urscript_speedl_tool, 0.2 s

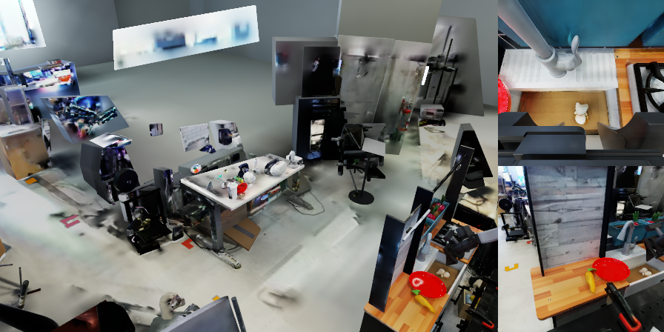R 1164 1413 1411, -38 85 38, 71 0 70, 67. Camera 1551, 0 49 87, 100 0 0

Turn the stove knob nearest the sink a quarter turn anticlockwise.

speedl(in_tool([0.016, 0.102, -0.058, -0.69, 0.19, 0.79]), a=5)
rq_move(27)
